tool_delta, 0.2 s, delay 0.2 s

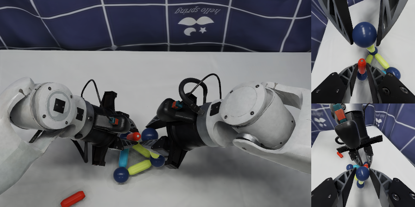R -9 695 306, -69 70 19, 26 0 96, 34. L -51 756 332, 58 81 12, -15 25 -96, 18. Camera 815, 0 88 48, 100 0 0

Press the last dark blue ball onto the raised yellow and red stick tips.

R496500503500500501486 L500500500500500500486
